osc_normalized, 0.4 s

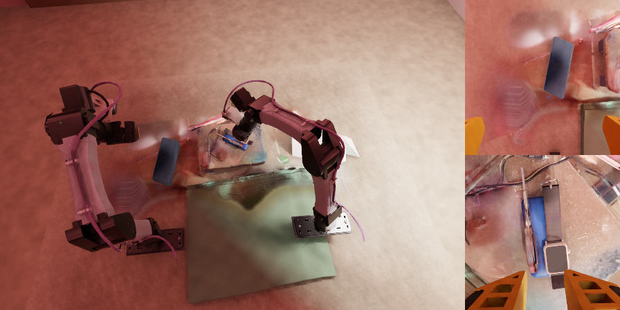R 379 -43 94, 22 24 -94, 77 -64 2, 27. L 280 359 301, 46 1 -89, 2 -100 0, 93. Camera -161 27 948, 46 -3 -89, -9 -100 -2

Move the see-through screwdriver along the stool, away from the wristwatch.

[0.017, 0.071, -0.045, 0.000, -0.003, 0.028, 0.44, 0.000, 0.000, 0.000, 0.000, 0.000, 0.000, -1.00]
